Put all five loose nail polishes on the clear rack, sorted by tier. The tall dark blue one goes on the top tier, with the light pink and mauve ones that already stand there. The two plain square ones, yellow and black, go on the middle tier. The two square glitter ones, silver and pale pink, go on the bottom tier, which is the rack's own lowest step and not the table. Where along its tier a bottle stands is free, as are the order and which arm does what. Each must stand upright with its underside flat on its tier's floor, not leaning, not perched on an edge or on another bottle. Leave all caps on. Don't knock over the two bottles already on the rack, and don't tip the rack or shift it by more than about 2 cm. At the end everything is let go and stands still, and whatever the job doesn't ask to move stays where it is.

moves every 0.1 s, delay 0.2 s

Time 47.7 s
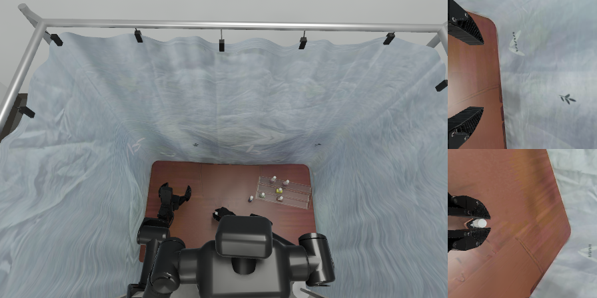C567 R486853304443571541558499581015e591779237 L437818337514556582599499484105e423766203

R538475521501503501490
R533481517501503500490
R530484513
R519489508
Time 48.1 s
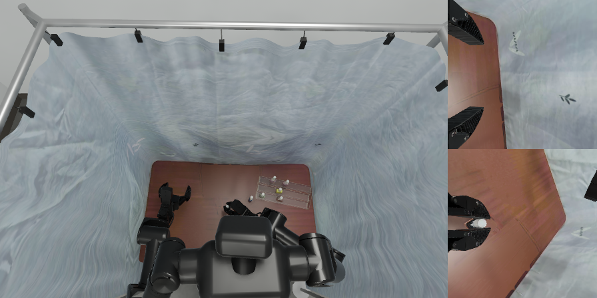C567 R501843311444571544561499579015e601774236 L437818337514556582599499484105e423766203

R520490510500502500490
R524488510
R532487517500503500490
R520491511
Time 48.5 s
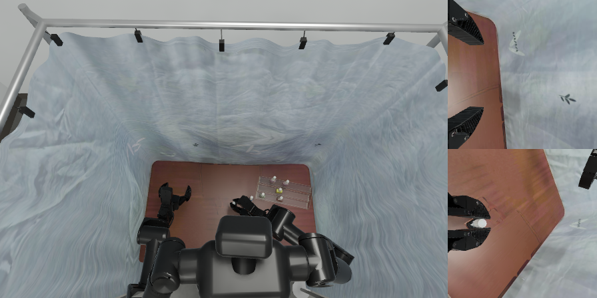C567 R512838316445571544563500578015e608770236 L437818337514556582599499484105e423766203

R520492509
R526490510500501500490
R534488517501503500490
R520492510e507493495
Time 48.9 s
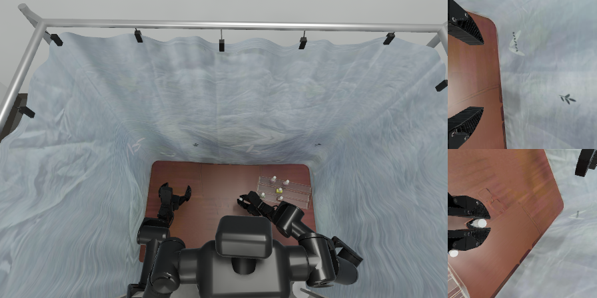C567 R521835320446571545564500577015e613767236 L437818337514556582599499484105e423766203

R521494510
R526493512500502500490
R534491518501503499490
R520495510
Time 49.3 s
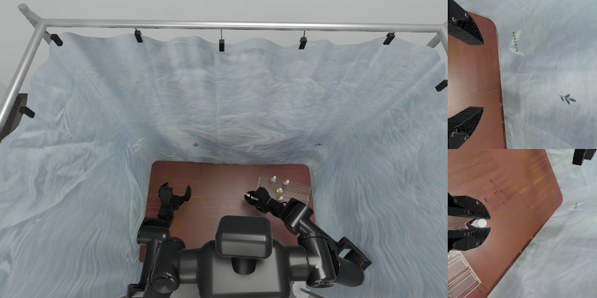C567 R531832324447571547566500575015e618763235 L437818337514556582599499484105e423766203

R522497510
R528498512499502501490
R537497518500503499490
R522498510
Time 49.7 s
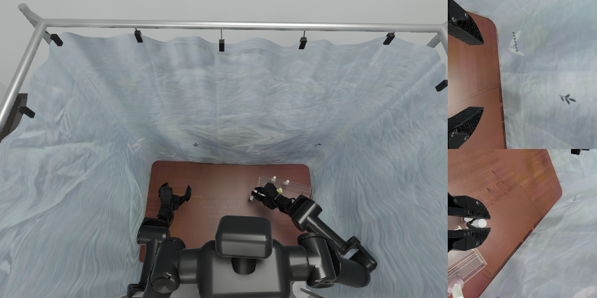C567 R541830329448571548567500574015e622758235 L437818337514556582599499484105e423766203

R521502510500502500490
R526506511
R533508514500502500490
R523506510
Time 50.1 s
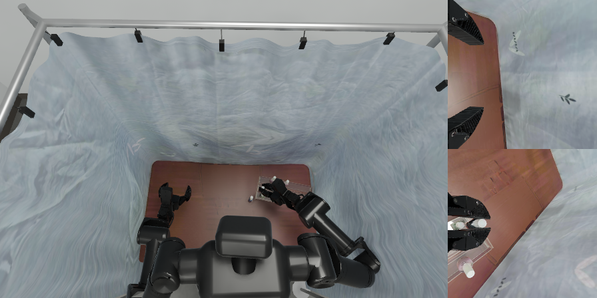C567 R552831334449571549569500572015e625755235 L437818337514556582599499484105e423766203

R514510506500502500490
R509514504
R507515502
R505511503
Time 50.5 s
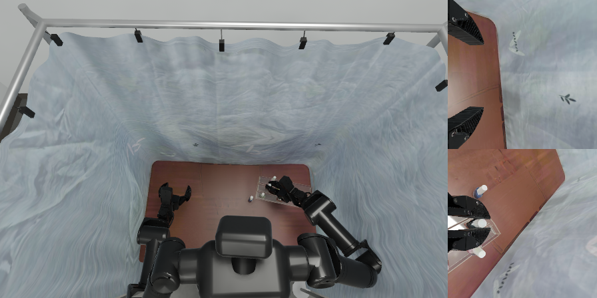C567 R558834337450571550570500571015e625754235 L437818337514556582599499484105e423766203

R504508503
R503507503500501500490
R503507502
R502506502
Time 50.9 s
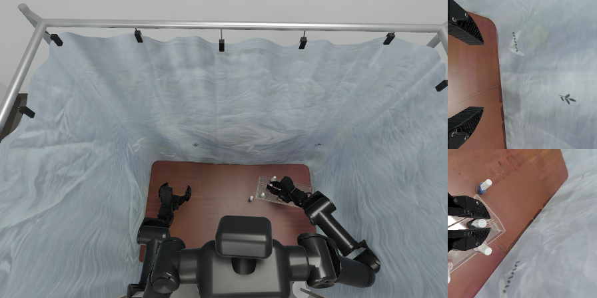C567 R560839337450571550571500571015e624756236 L437818337514556582599499484105e423766203

R503506502
R502505502
R501502501
hold
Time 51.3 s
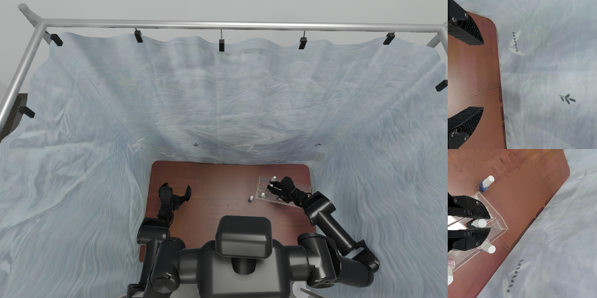C567 R561841338451571550571500570015e623757236 L437818337514556582599499484105e423766203

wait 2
R499508501
R498514501
R499516499
R499513501
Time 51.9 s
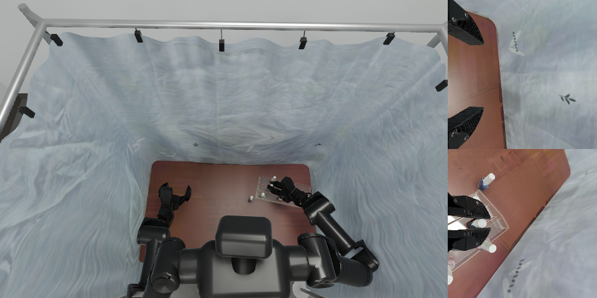C567 R561844338450571550571500570015e622758236 L437818337514556582599499484105e423766203

R499511501
R499508500
R499507500
R500507501
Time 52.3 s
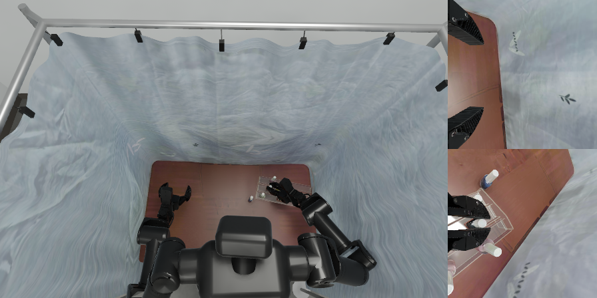C567 R561849338450571550571500570015e620761237 L437818337514556582599499484105e423766203

R499508501
R500506501
R499503500
hold
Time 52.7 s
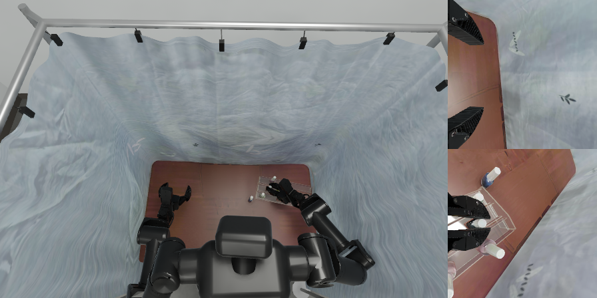C567 R561851338450571550571500570015e619762237 L437818337514556582599499484105e423766203

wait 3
R500500500500500500522
R500500500500500500522
R500499500500500500519
R500499500500500500508
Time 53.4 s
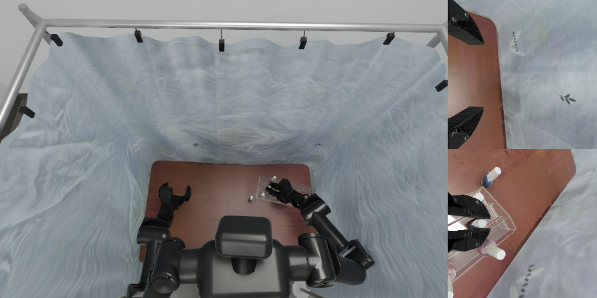C567 R561851338450571550571500570029e619762237 L437818337514556582599499484105e423766203

R500492500500498500500
R499486499500496500500
R495477497500494500500
R489471493500492500500
